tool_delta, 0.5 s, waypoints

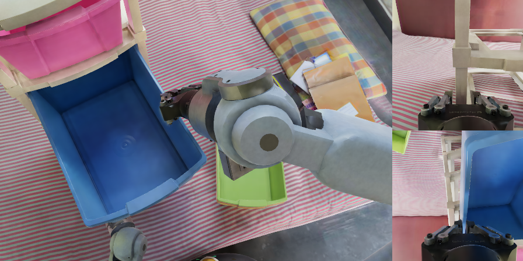R -59 551 315, -43 72 54, -85 -14 -50, 8. L -337 1109 321, -49 35 80, 85 1 52, 33. Camera 1241, 0 91 40, 100 0 0

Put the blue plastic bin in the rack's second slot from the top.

R445499555500500500492 L500500500500500500501
